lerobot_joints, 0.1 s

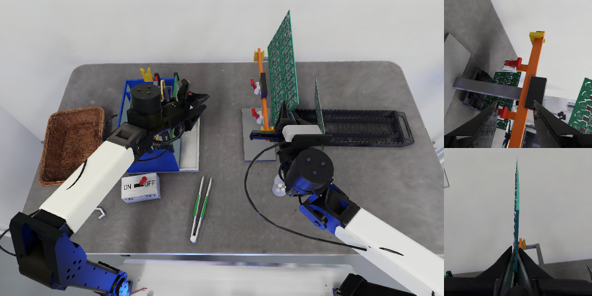R joints 45 72 57 21 41 7, 361 -107 384, 99 8 6, 10 -97 -21, 2. L joints -19 91 76 -7 23 -79, 443 81 286, 66 -65 -37, 27 -26 93, 31. Camera -7 5 870, 47 4 -88, 4 -100 -2
{"right_j1.pos": 45.0, "right_j2.pos": 72.0, "right_j3.pos": 57.2, "right_j4.pos": 21.0, "right_j5.pos": 40.8, "right_j6.pos": 7.4, "right_grip.pos": 2, "left_j1.pos": -18.7, "left_j2.pos": 91.1, "left_j3.pos": 75.8, "left_j4.pos": -6.6, "left_j5.pos": 23.0, "left_j6.pos": -79.4, "left_grip.pos": 34}

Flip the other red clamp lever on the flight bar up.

{"right_j1.pos": 38.3, "right_j2.pos": 69.0, "right_j3.pos": 54.5, "right_j4.pos": 18.8, "right_j5.pos": 33.7, "right_j6.pos": 7.1, "right_grip.pos": 0, "left_j1.pos": -18.7, "left_j2.pos": 91.1, "left_j3.pos": 75.8, "left_j4.pos": -6.6, "left_j5.pos": 23.0, "left_j6.pos": -79.4, "left_grip.pos": 34}
